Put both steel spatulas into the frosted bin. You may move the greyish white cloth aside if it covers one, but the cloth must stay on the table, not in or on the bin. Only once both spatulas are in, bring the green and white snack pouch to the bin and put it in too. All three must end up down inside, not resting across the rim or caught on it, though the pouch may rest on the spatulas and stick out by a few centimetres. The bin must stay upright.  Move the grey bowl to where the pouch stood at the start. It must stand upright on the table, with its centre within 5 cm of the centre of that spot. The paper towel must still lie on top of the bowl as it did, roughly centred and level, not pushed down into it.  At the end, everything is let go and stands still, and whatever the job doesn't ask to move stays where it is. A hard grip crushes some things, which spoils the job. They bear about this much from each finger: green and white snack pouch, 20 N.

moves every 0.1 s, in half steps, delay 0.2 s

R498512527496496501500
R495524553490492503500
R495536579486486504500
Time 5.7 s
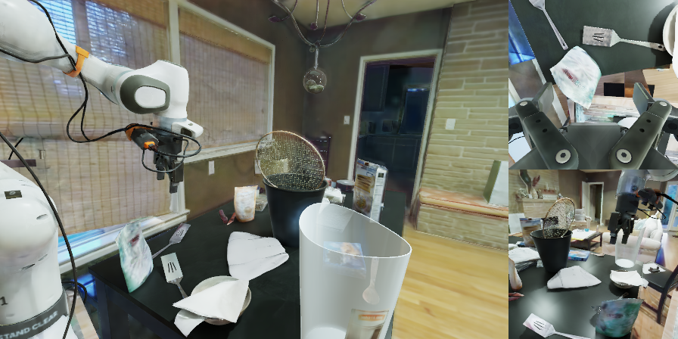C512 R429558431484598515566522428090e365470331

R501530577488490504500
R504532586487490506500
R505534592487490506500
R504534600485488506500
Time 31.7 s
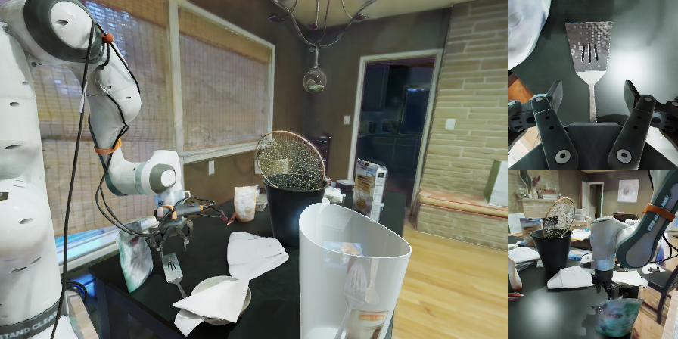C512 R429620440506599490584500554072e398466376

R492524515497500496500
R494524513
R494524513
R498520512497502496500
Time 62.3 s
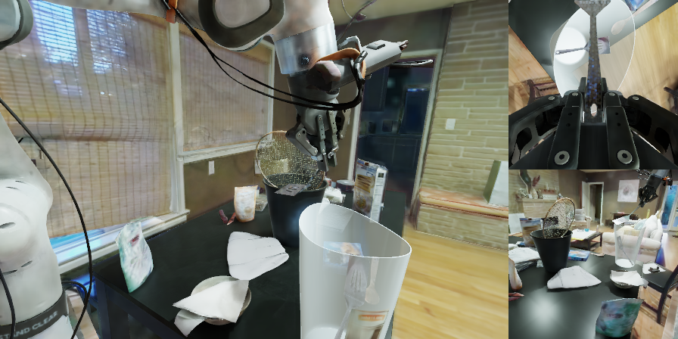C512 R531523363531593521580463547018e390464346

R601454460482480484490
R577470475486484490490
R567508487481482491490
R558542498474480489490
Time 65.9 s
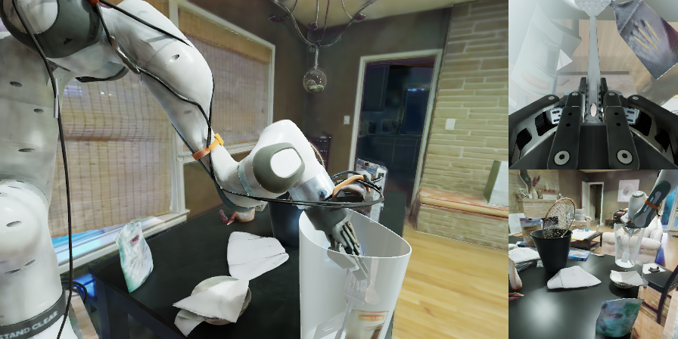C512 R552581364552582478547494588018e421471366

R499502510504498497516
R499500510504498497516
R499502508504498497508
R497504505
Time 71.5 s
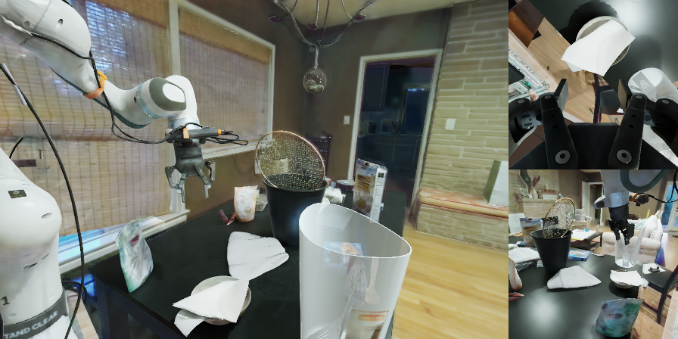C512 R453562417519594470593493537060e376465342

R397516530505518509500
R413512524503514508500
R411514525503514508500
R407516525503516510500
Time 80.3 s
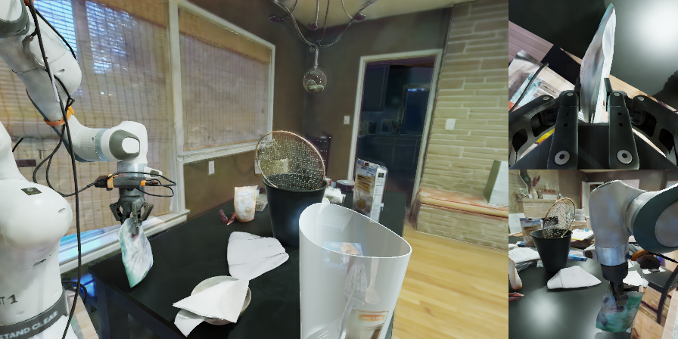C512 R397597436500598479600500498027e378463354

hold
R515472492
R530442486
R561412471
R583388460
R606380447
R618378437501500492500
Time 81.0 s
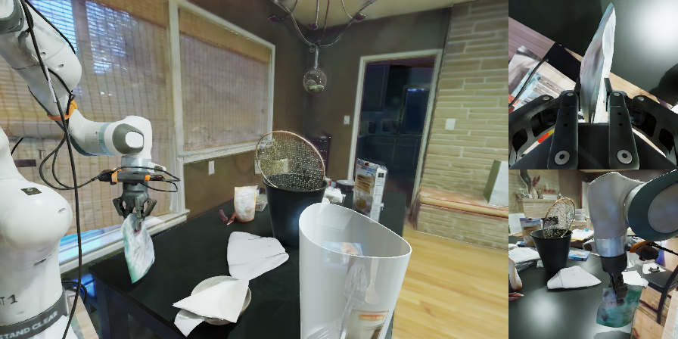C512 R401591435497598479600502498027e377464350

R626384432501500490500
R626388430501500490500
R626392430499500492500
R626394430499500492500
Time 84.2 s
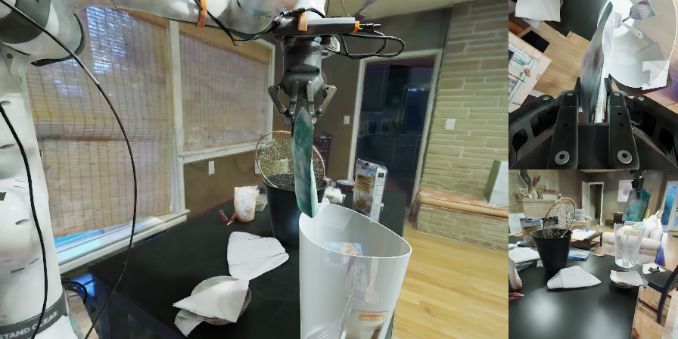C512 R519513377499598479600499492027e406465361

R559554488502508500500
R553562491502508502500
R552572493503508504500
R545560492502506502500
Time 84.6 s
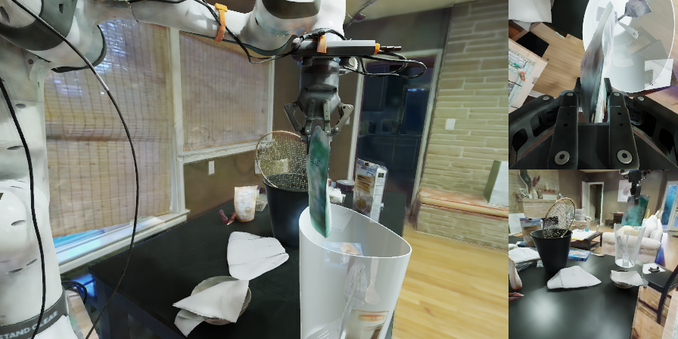C512 R526522375497598479599501488027e413468365

R544566494503506504500
R542570494503506504500
R542578494503506506500
R537564493503504504500
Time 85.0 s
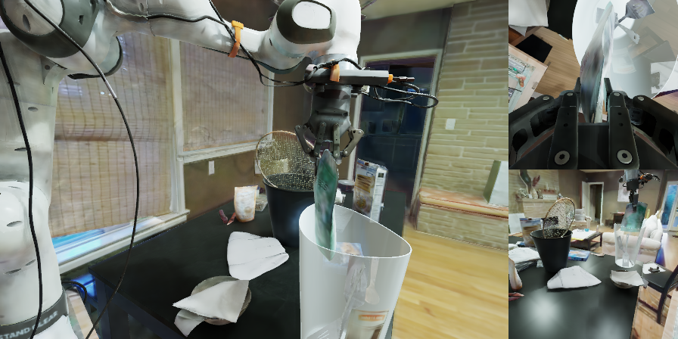C512 R531533374492598480599505485027e419470367

R535570493503504504500
R534574495502506502500
R532582498505506503500
R528568496504504501500
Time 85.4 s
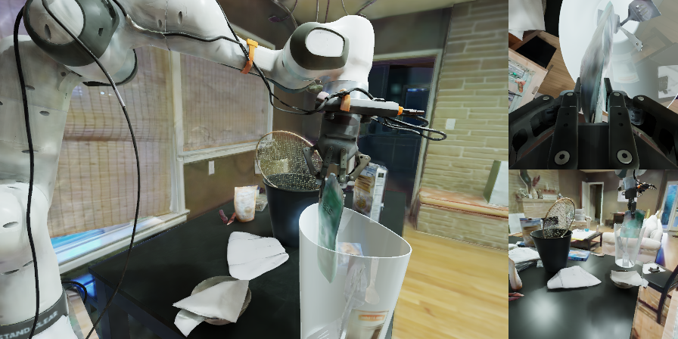C512 R534545373487597481598510483027e424474370

R524574497504504501500
R522578497502504502500
R520588497
R516570498504502499500
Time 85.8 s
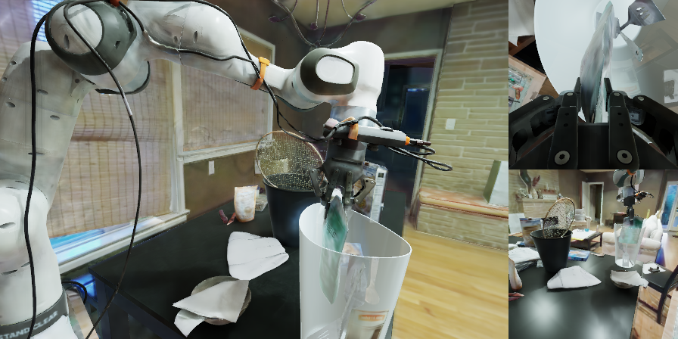C512 R537556373484597482597513481027e429477372

R512574500504502499500
R510570501504502499500
R508566501
R508562501504502499500
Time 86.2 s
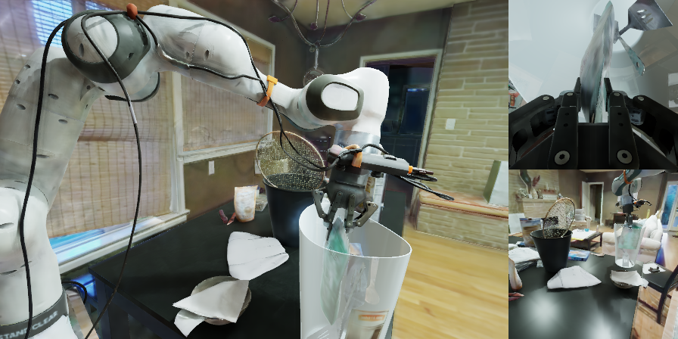C512 R538568372482597482597515480027e433480374

R506554503
R506546503
R506538503
R505524503506502497500
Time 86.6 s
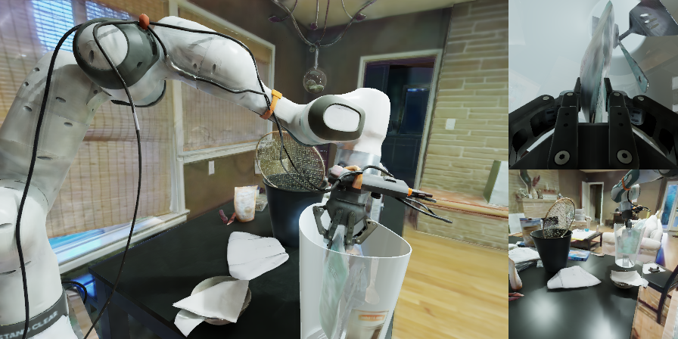C512 R539577372480596482597516480027e436482375

R503520504506502497500
R503518504506502497500
R505520503
R505522503
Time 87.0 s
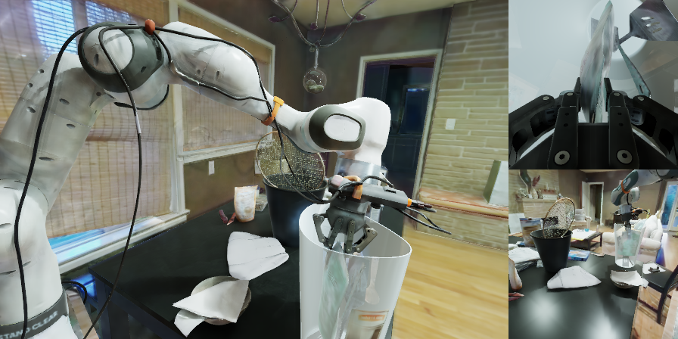C512 R539581372480596482596517479027e437484375

R505524503
R503518504
R503512504
R503506504
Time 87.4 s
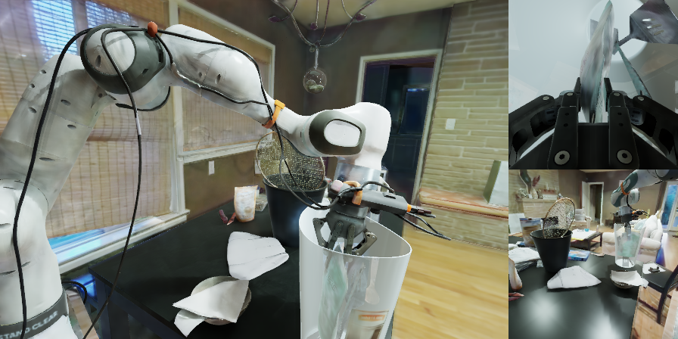C512 R539583372479596482596517479027e438484375

R503504504503500495526
R503504504503500495526
R500502502503500495523
R498500500502500498513
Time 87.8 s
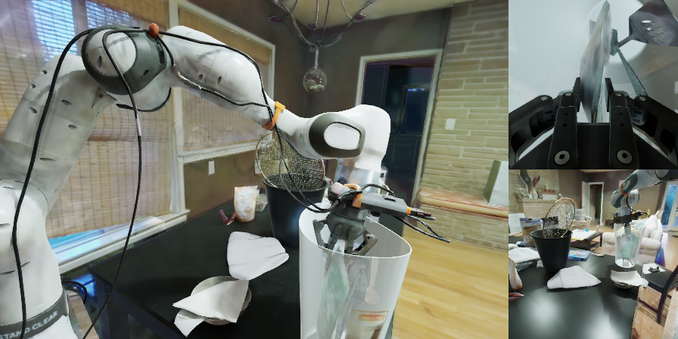C512 R540584372480596483596516479034e438485375

R494496501
R494494501
R494494501
R496496501
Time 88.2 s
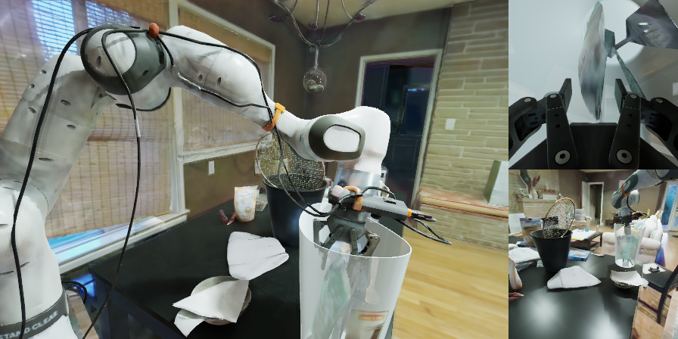C512 R540585372481597484597515479052e438484375

hold
hold
hold
hold
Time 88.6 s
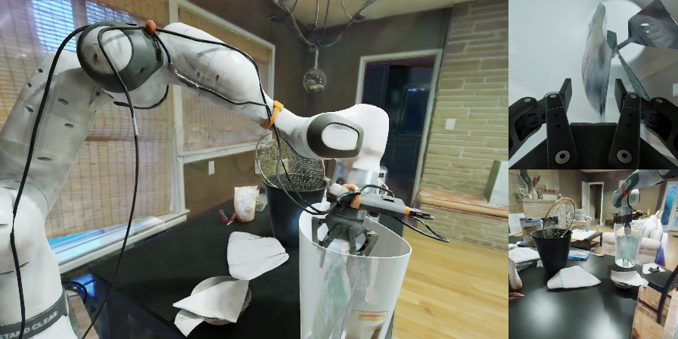C512 R539584373481597484597515480052e437483374

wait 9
R504474501
R505450505
R503414508500504498500
R495384511
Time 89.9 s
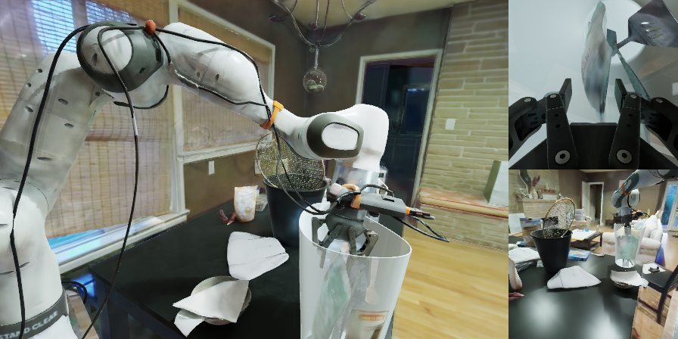C512 R540584372482597484597515480052e437483374

R480358515499508496500
R468344519499510492500
R439350527498514484500
R416362534497518480500
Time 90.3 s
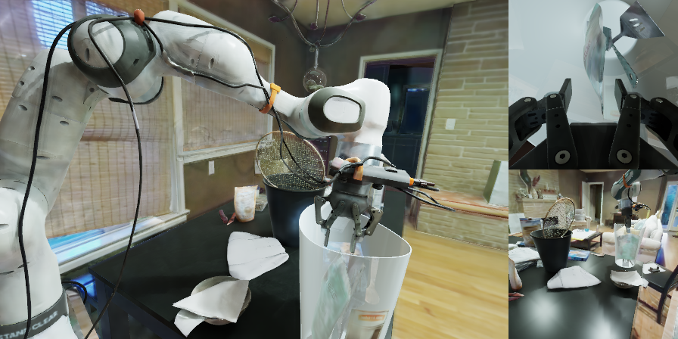C512 R541569374485597484597512478052e434480373

R395406541497520478492
R383446543499518478492
R382480541499518478495
R407500529502512484500
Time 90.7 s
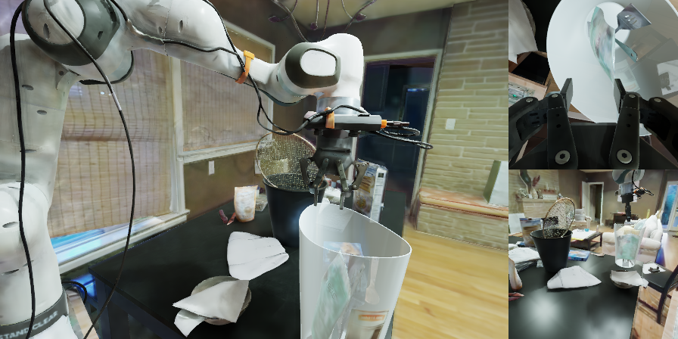C512 R534549379495598481595499470047e421472369

R411516529502510484495
R413526528501510482495
R406534533499512480500
R421528527500510486500
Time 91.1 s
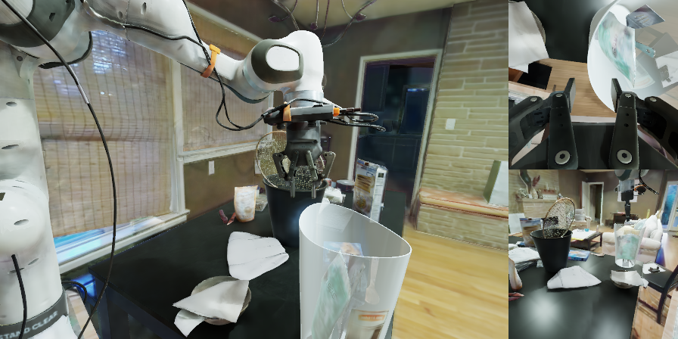C512 R522547385503598480592490463042e406466362

R419530527502508486500
R421536527502508486500
R417544530500510484500
R430536522500508488500
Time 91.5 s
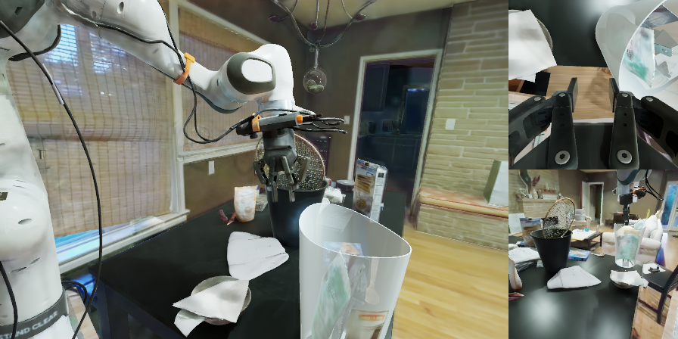C512 R512552391510597478589481459039e398464357

R430538522500508488493
R430542522502508488493
R425550525500508486494
R436540519501506490500
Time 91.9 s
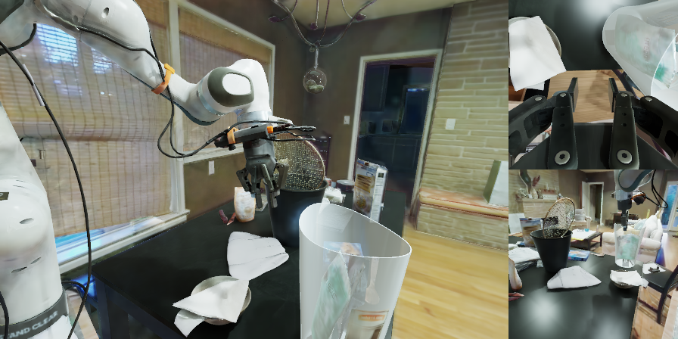C512 R503558396516596477586475456035e391463353

R436544519501506490500
R436546519501508490500
R430554522501508490500
R444542516501506492500
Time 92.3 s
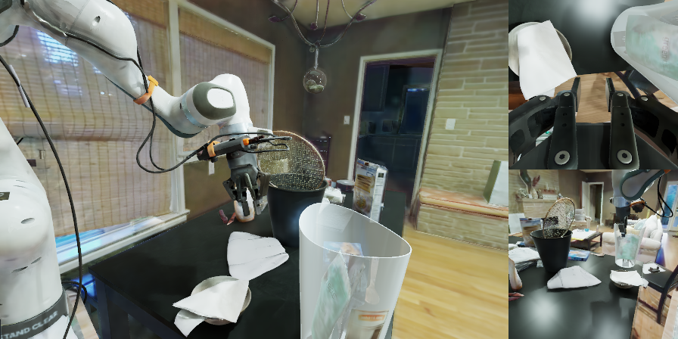C512 R494565400521595475583469454032e387463351

R444546516501506492494
R444548516501508492494
R436556519501508490500
R448546515501506492500
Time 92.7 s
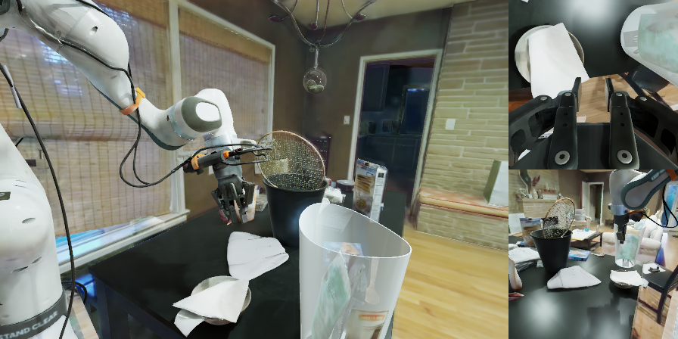C512 R486572405525593475580465451028e385463351

R446548516499506492500
R446552516499508492500
R442560518499508492500
R454550515499506494500
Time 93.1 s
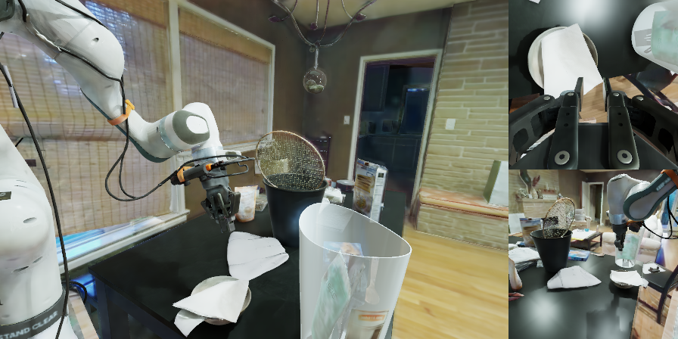C512 R478580408528592474577462449025e384463352

R456556514499506496500
R456564516499506494500
R452574519499508494500
R462562515499506496500
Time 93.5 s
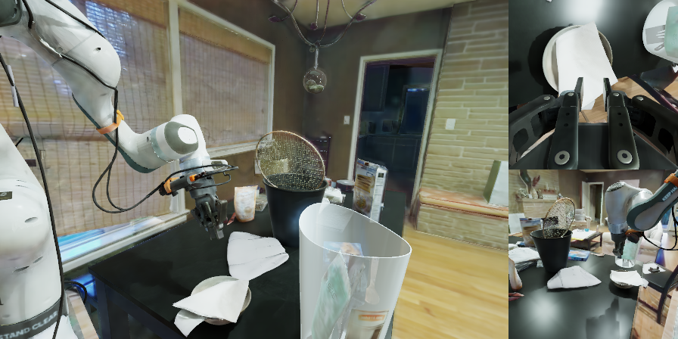C512 R470588411532591473574459448025e384463354

R462568515497506496500
R464572515497506496500
R462578515497508496500
R467568513498506498500
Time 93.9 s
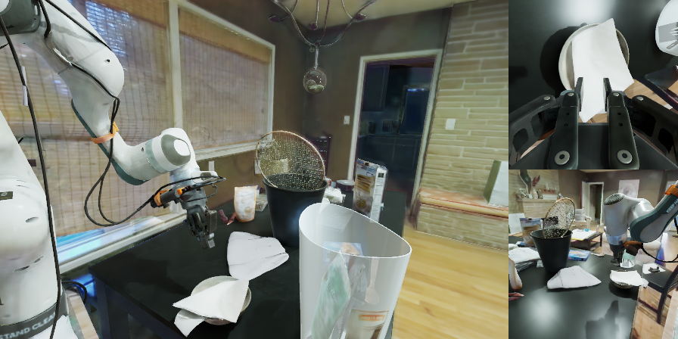C512 R463597414534590472572456446025e386463358

R479566507498506498500
R488558504
R494554499
R498550498
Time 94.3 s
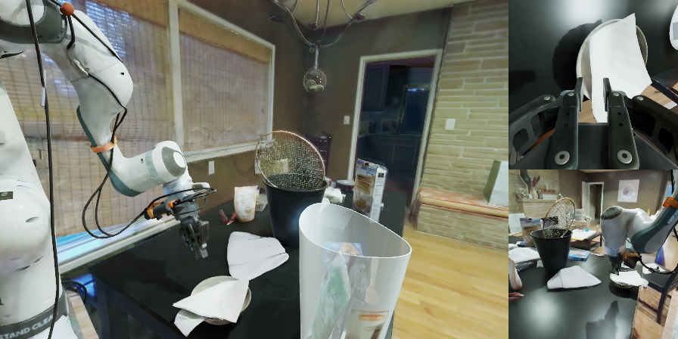C512 R458606416536589472570454445025e391463364

R500542498498506500500
R502536498
R506530499
R508526501
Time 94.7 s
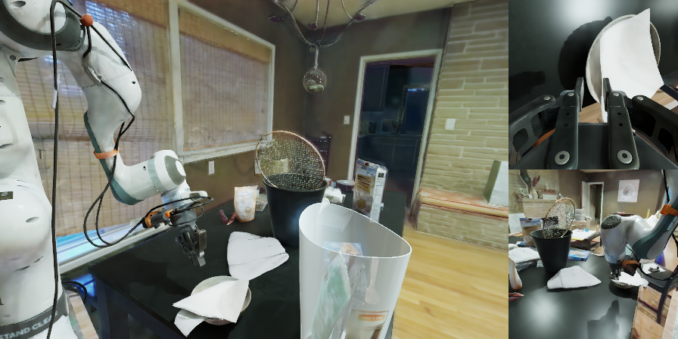C512 R456612416536589471570454445025e395464369

R508526501
R508526501500504498500
R510522501
R510516501
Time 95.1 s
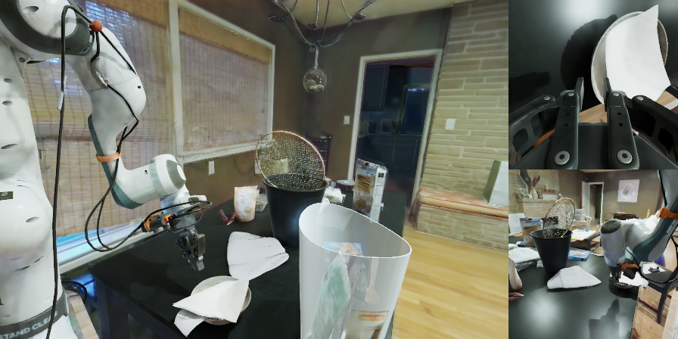C512 R455615416536589471569454445025e398465371

R512510500
R512506500
R512506500
R512506498
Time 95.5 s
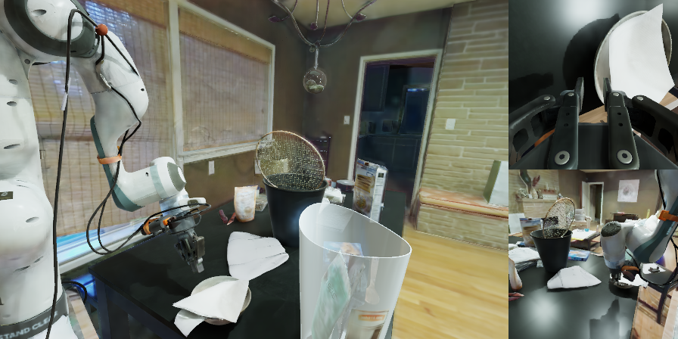C512 R455617416537588471569453444025e399465372

R512506496
R510506497
R506502497
R504500497
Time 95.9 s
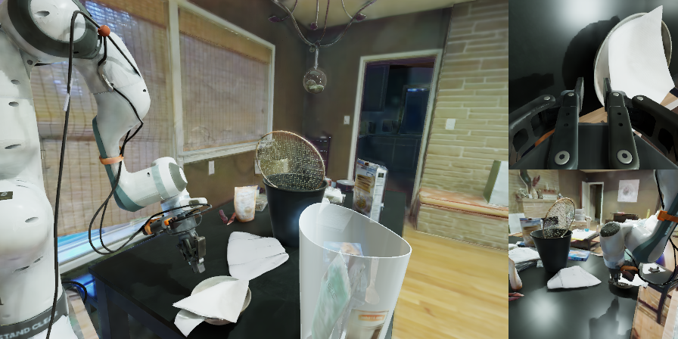C512 R456617417536588471568453444025e400466373

hold
R499498496
R499496496
R499496496
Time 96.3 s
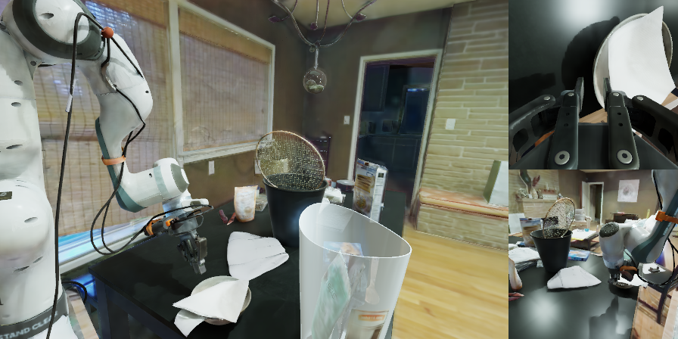C512 R457618416536588470568453443025e401466374

R499496496
R499496496
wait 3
R509522491
R518542485
R516548484
R512558488
R511560494
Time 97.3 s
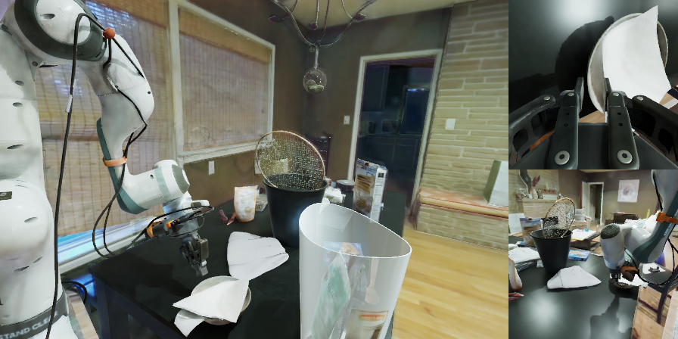C512 R459619414538587469567451444025e402467374

R510548503503500506500
R507542505503500506500
R505536509505500505500
R503528510505500503500
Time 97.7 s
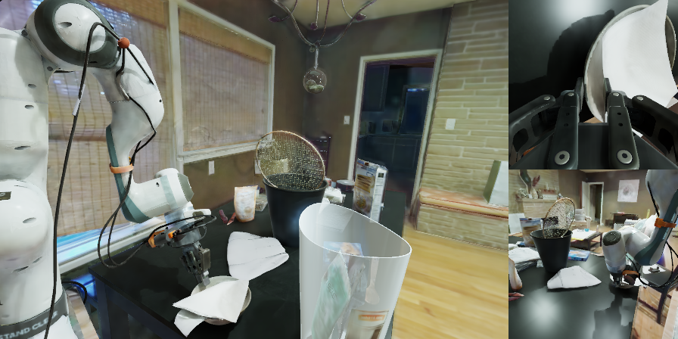C512 R461625411538587468567451445025e407469378

R501522510505500503500
R499518510505500503500
R497514510505500505500
R497514510505500505474
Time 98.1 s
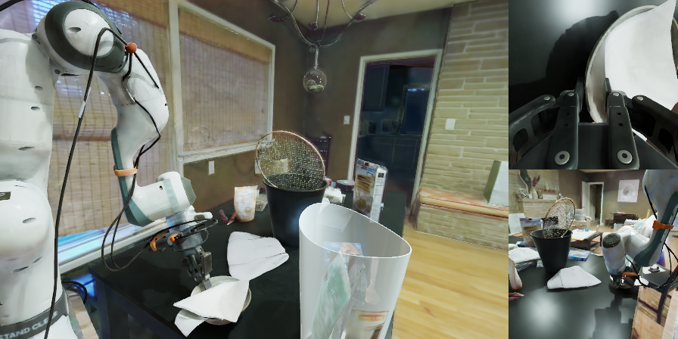C512 R461627411538587468567450445025e410470379

R499512508503502504474
R501510504503500504478
R499506504500500502488
R500502500500500502494
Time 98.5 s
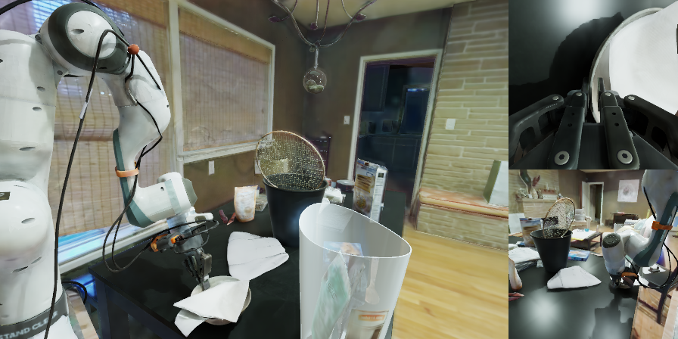C512 R461628412537588470568452444009e410470380

R498502500500500502495
R498502500500500502495
hold
hold
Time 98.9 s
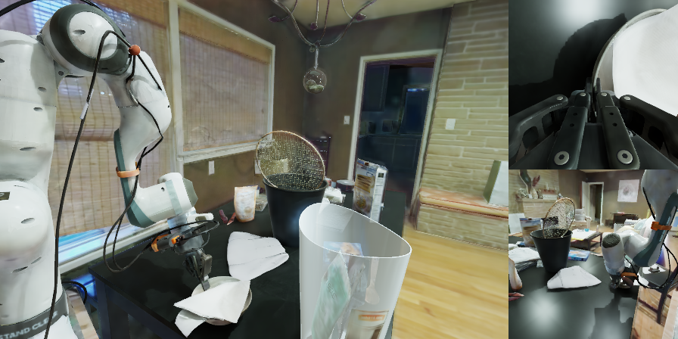C512 R461628412537588470568453444006e411470380

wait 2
R492482503
R485462506
R485462506
R487464506
R492466499
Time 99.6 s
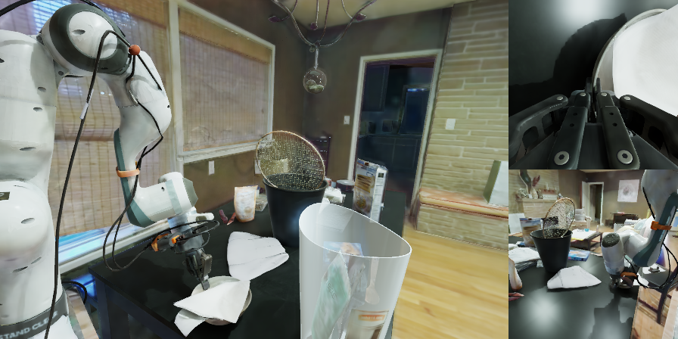C512 R461628413535589470568454443006e411470380

R493468495
R493468493
R493468493
R495470495
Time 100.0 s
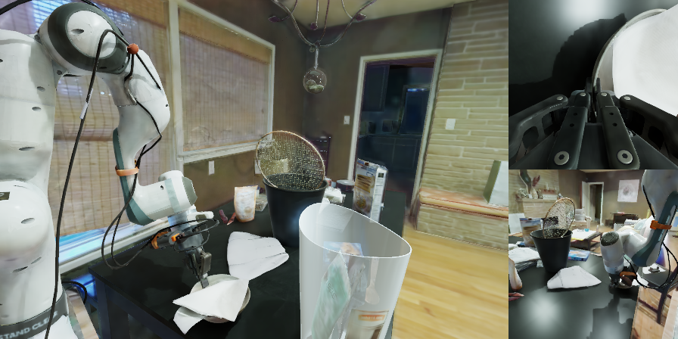C512 R460627414535589470568454443006e410470379

R499474494
R503480494
R503488495
R502496498
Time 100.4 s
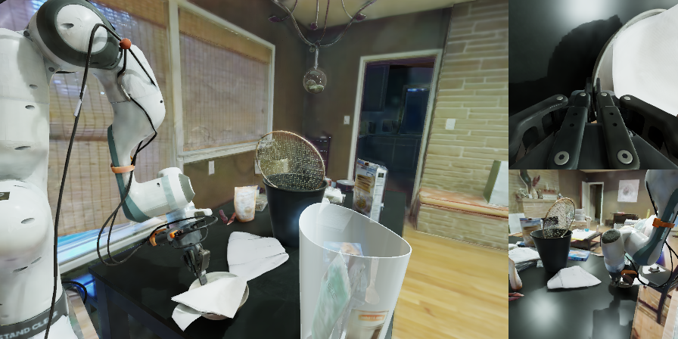C512 R459624414535589471569454443006e407468377

hold
R501506504
R501506504
R501506504
